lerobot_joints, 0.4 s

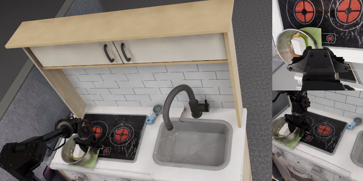R joints 10 0 42 17 46 -4, 233 75 121, 0 19 -98, 2 -98 -19, 29. Camera -188 -513 957, 57 42 -70, 28 -91 -31
{"j1.pos": 9.8, "j2.pos": 0.3, "j3.pos": 41.7, "j4.pos": 17.2, "j5.pos": 46.1, "j6.pos": -3.8, "grip.pos": 57}

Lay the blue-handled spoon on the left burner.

{"j1.pos": 4.1, "j2.pos": -1.3, "j3.pos": 32.4, "j4.pos": 11.0, "j5.pos": 57.5, "j6.pos": 2.2, "grip.pos": 58}
